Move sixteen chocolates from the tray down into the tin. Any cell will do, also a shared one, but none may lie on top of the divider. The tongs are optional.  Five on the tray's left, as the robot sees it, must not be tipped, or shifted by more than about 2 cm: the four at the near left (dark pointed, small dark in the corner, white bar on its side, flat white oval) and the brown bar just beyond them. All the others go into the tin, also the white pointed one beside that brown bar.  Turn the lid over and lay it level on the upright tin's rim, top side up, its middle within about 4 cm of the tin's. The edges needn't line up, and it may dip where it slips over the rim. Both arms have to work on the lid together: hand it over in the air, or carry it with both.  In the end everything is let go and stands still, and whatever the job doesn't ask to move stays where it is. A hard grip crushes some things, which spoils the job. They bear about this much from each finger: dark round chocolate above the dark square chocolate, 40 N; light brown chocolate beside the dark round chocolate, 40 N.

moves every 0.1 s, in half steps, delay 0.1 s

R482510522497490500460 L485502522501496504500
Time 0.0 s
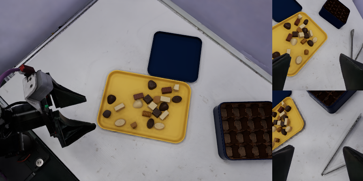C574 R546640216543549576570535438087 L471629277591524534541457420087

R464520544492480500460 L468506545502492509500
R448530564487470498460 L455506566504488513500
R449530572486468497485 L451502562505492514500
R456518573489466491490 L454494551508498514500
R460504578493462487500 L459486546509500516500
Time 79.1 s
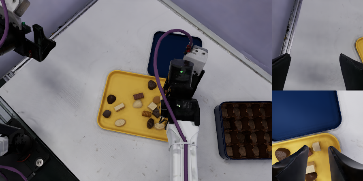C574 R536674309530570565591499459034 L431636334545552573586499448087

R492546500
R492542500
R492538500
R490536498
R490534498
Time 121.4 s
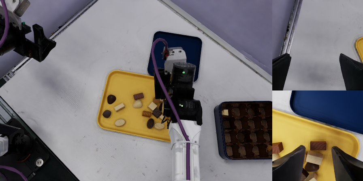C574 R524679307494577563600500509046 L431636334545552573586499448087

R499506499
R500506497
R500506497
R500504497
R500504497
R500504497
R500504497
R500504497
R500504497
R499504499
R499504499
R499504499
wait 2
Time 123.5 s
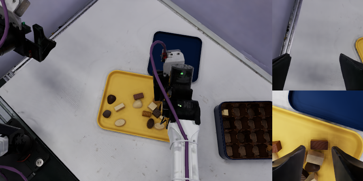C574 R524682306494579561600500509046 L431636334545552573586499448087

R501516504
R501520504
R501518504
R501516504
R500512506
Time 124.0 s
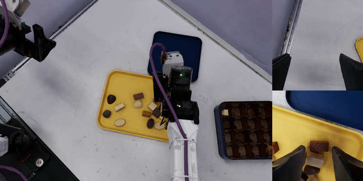C574 R524685305494579560600500510046 L431636334545552573586499448087

R501510507
R501508507
R501508504
R501506504
R501502504
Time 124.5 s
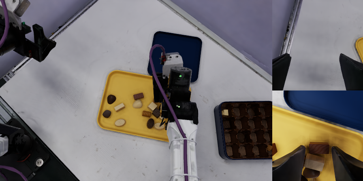C574 R524687305494579561600500510046 L431636334545552573586499448087

R501498504
R501498504
R501498504
R501498504
R501498504
R501498504
R501498504
R501498504
R501498504
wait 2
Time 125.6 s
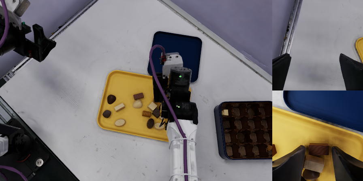C574 R524687306494579561600500510046 L431636334545552573586499448087

hold
R501500499500500500481
R501500499500500500481
R500500500500500500486
R501500499500500500494
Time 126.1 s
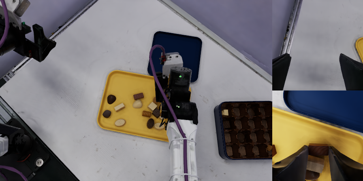C574 R524687306494578562600500510034 L431636334545552573586499448087

R501500499500500500494
R501500499500500500494
R500472497500500500504
R500444497
R500416497503500500500
R501390499508500500500
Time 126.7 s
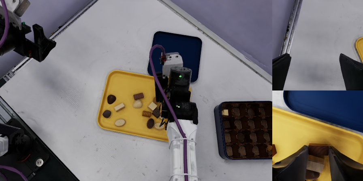C574 R524686306494579561600500510034 L431636334545552573586499448087

R510376496510502502500
R519366488508502500500
R535352482513502502500
R555348477517504501500
R574364462514504501500
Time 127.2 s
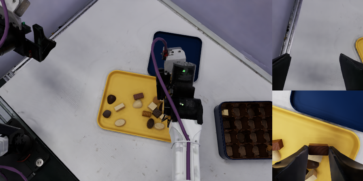C574 R525677305494579561599500510034 L431636334545552573586499448087

R584382458513504499500
R580410451504502499500
R574430448499502501500
R570438446
R569430448503500500500
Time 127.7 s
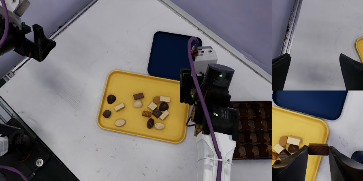C574 R542665300496577564600500506034 L431636334545552573586499448087

R574422451510500499500
R575416452514500498500
R574424451514500498500
R575434455514500498500
R572448458514500498500
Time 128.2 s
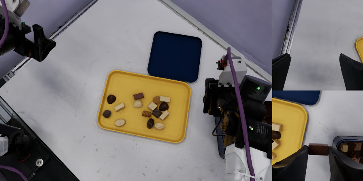C574 R557662291498578563600501503034 L431636334545552573586499448087

R572454460516500499500
R574454462516498499500
R575450463517498498500
R575452466517498495500
R571460465517498495500
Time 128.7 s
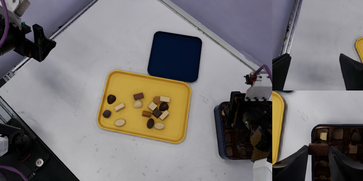C574 R573665283498577564600502500034 L431636334545552573586499448087

R558476471516498496500
R545484478516496496500
R524474491516496494500
R513476499516496494500
R510476505516496494500
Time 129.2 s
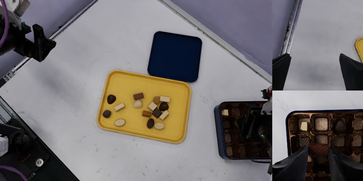C574 R583671276499576565600503499034 L431636334545552573586499448087

R508466506514496495500
R511464506514498495500
R511466506514498495500
R508470503512498495500
R506476500510498496500
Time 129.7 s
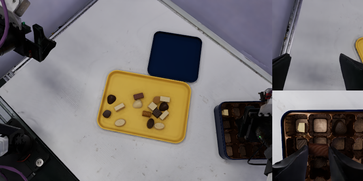C574 R584675277498574567600502500034 L431636334545552573586499448087

R507472502510500496500
R506472503510500496500
R507472502509500498500
R504476499507500499500
R504476499507500499500
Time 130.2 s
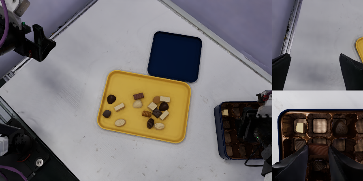C574 R584677277499574568600501500034 L431636334545552573586499448087

R504480499507500499500
R504476499507500499500
R504472502507500499500
R504470502507500499500
R503470500507500499500
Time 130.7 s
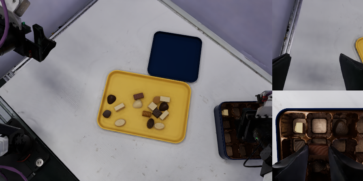C574 R584678277499573568600501500034 L431636334545552573586499448087

R503470500507500499500
R504470499
R503470497
R503470497
R503470497
R503470497
R503470497
R503470497
R503470497
R503470497
R503472497
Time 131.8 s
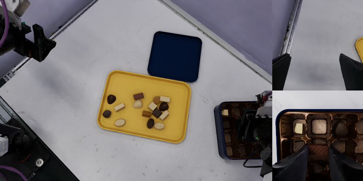C574 R584678277499572569600501501034 L431636334545552573586499448087

R501472499
R500480500
R496488501
R496494501
R496496501
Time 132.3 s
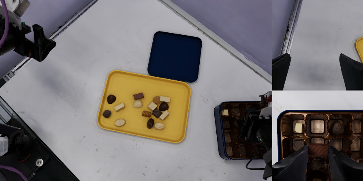C574 R585675277500571570600500500034 L431636334545552573586499448087

R496496501
R496496501
R496496501
R496496501
R496496501
R494498500
R494500500
R494504500
R496504501
R497504503
R498504504
R498502507
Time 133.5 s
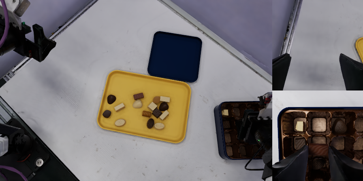C574 R584676276499572569600501500034 L431636334545552573586499448087

R500502508
R500500508
R500500508
R500502508
R500500508
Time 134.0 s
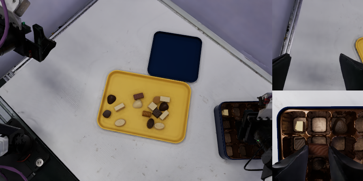C574 R584677276499572570600501500034 L431636334545552573586499448087

R500500508
R501500507
R498500507
R498500507
R498500507
R498500507
R501500507
R500500506
R500500506
R500500506
R500500506
R500500506
R500500506
R498500504
R500500506
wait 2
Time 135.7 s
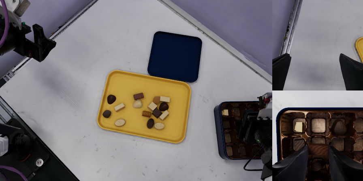C574 R585677276499571570600501500034 L431636334545552573586499448087

hold
R501502501500500500514
R501502501500500500506
hold
R501502501500500500495
hold
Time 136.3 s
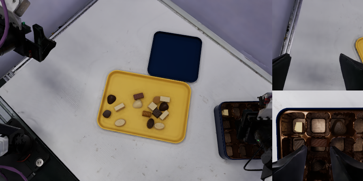C574 R585677276499571570600500500040 L431636334545552573586499448087

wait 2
R501472504504500496500
R503442506510500493500
R503414506515500489500
R504386504519500485500
R493376504516500488500
R480384502512500492500
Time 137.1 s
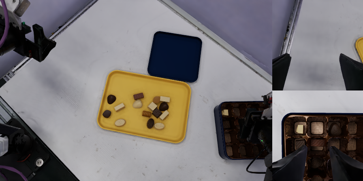C574 R585668277502567574600497500040 L431636334545552573586499448087

R456416500503510497500
R429444497494518503500
R408472492488530505492
R403494486484540506492
R413512480483552508494
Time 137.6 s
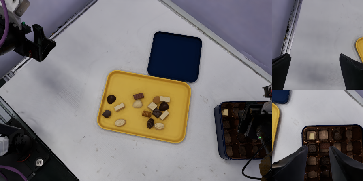C574 R575652279507564577600494495035 L431636334545552573586499448087

R430516480483560505500
R441520481484566506500
R447520478486568505500
R449524474484570506500
R452528468483570505500
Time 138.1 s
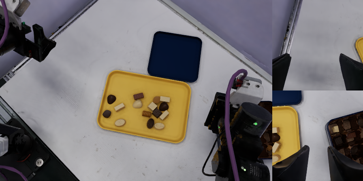C574 R556654280523570568595498470032 L431636334545552573586499448087

R453530467483570505500
R456530470484570504500
R457532474487570504500
R458542476486570505500
R456558473483570505500
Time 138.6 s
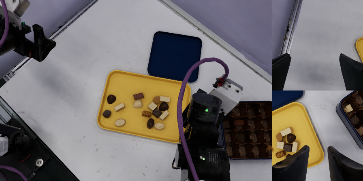C574 R542655278539574555580502441032 L431636334545552573586499448087

R455566468480570505500
R449566465481568504500
R445562464481568504500
R449560463482562501500
R458558463483556497500
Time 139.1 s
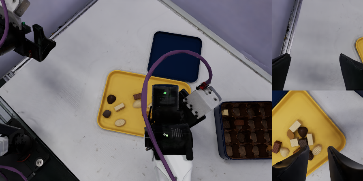C574 R527663278546581537556505417032 L431636334545552573586499448087

R482550460483542494500
R493548460483532491500
R501544466486524488500
R505536473488518487500
R504542478486512485500
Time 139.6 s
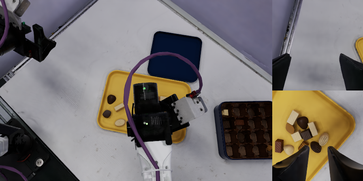C574 R519668276548584525538506408032 L431636334545552573586499448087

R505546476485508484500
R509546475484506485500
R512546475484504485500
R515550475484504485500
R515550475485502484500
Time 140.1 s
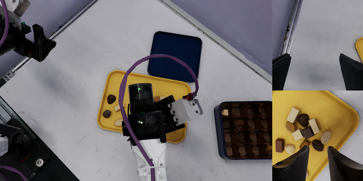C574 R517671276548584524536506407032 L431636334545552573586499448087

R515550478485502484500
R514548479485502484500
R516544482488502484500
R516544479485502484500
R518544478485502484500
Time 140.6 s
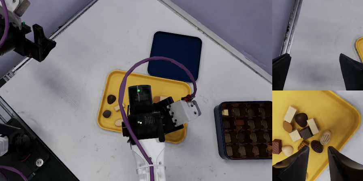C574 R517674276548584524536506407032 L431636334545552573586499448087

R516536479485502484500
R516534479485502484500
R518534478485502484500
R518534478485502484500
R518532478485502484500
R518532478485502484500
R518532478485502484500
R518532478485502484500
R518532478485502484500
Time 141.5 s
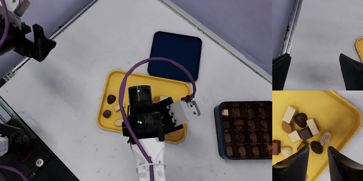C574 R517675276548584524536506407032 L431636334545552573586499448087

R515530478486502485500
R514520479489502488500
R509508483493502493500
R509498489496502496500
R507498490
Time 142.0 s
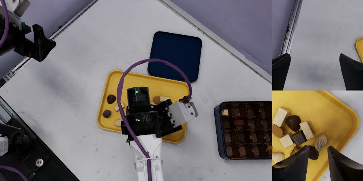C574 R518679275553583520535500406032 L431636334545552573586499448087

R506498489
R506498489
R506498489
R506498489
R506498489
R505498490
R505498493
R502498496
hold
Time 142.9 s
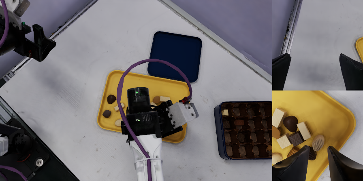C574 R519679273554582518535498406032 L431636334545552573586499448087

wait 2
R500502500
R500508500
R499514501500502500500
R499518501
R497520506
R497524506
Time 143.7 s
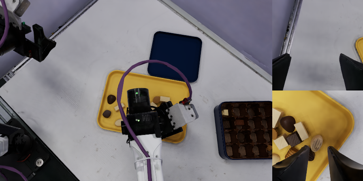C574 R519680272554582517534497406032 L431636334545552573586499448087

R497524508
R497524511
R498522513
R497520514
R497520514
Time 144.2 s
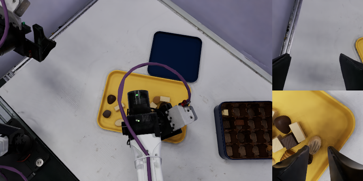C574 R519684272554582515534495406032 L431636334545552573586499448087

R497518514
R497518511
R497516508
R498514507
R497510508
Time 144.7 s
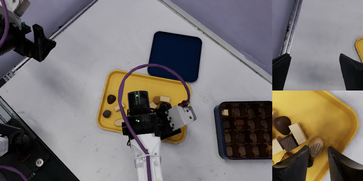C574 R519686272554582516534496406032 L431636334545552573586499448087

R497506511
R497506511
R498506510
R497506511
R497506511
R498506510
R498506510
R495504510
R497504508
R497504508
R498504510
R497504511
R497504511
R497504511
R497504511
R497504511
R497504511
R497504511
R497504511
R497504511
R497502508
R498502507
R497498506
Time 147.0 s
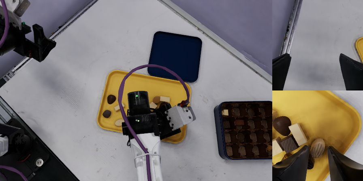C574 R519687273554582517534497406032 L431636334545552573586499448087

hold
R499500501501500499485
R499498501501500499485
R501498501500500500489
R500500500500500500494
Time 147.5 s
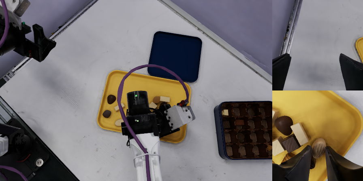C574 R519687273555582517534497406024 L431636334545552573586499448087

R501500501500500500494
R501500501500500500494
R501470501500500500504
R501442501
R501412501
R501392501501498501500
R513388491500494500500
R523390481497490500500
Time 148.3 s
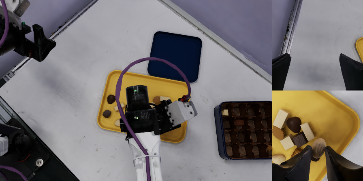C574 R518678276554582519534499406024 L431636334545552573586499448087

R546396471497484500500
R564390469501480501500
R583396466506480503500
R591412465506478503500
R586432472507474505500
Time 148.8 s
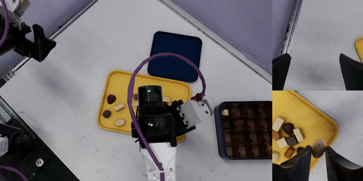C574 R528666270555581519540494409024 L431636334545552573586499448087

R579446479505470506500
R577450483507468507500
R577446486508466506500
R578444485511466506500
R578444485513466505500
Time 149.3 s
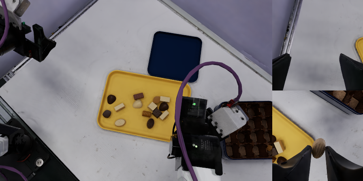C574 R545662263551583522550492414024 L431636334545552573586499448087

R578450485514466503500
R578458488514466503500
R577468489513466502500
R577476492514466501500
R571486491514468501500
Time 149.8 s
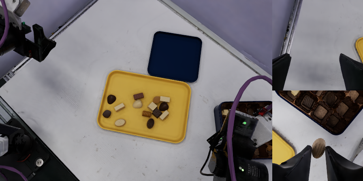C574 R562661257546585527560493420024 L431636334545552573586499448087

R564490495517470501500
R541478506518476499500
R529480514520478498500
R519484518520482498500
R515484516520484498500
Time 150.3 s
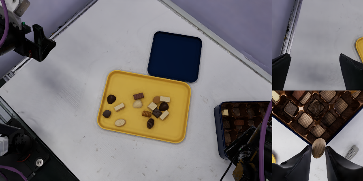C574 R573667253541586531567494426024 L431636334545552573586499448087

R515484516517488498500
R516482518519490496500
R515478519519492496500
R509486516517492498500
R509484516516494499500
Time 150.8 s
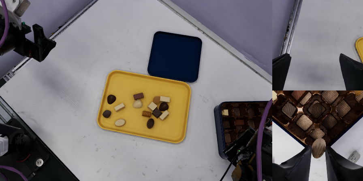C574 R574671252540585533570495428024 L431636334545552573586499448087

R509482516516494499500
R509482516516494499500
R509488516516494499500
R507490513513494499500
R508488514513494499500
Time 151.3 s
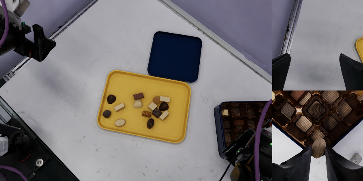C574 R574673253541585534570495428024 L431636334545552573586499448087

R507484513513494499500
R508482514513494499500
R507482513513494499500
R508480514513494499500
R507480513511494500500
